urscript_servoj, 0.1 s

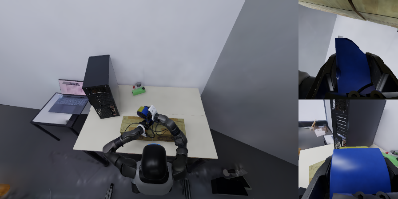R joints -79 -25 24 5 57 47 10, 377 91 312, 49 87 -11, 87 -49 5, 58. L joints -53 65 -36 -31 74 -19 -32, 343 39 232, 79 -56 -24, 48 81 -33, 45. Camera -127 14 1055, 64 4 -77, 5 -100 -1
servoj([-1.3719, -0.4384, 0.4142, 0.0806, 1.0001, 0.8242, 0.1671]) # right
rq_move(77) # right
servoj([-0.9233, 1.1264, -0.6199, -0.5354, 1.2993, -0.3256, -0.5569]) # left
rq_move(119) # left

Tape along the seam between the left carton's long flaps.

servoj([-1.3714, -0.4361, 0.4121, 0.0768, 0.9996, 0.8199, 0.1628]) # right
rq_move(164) # right
servoj([-0.9252, 1.1264, -0.6215, -0.5318, 1.2996, -0.3295, -0.5473]) # left
rq_move(66) # left
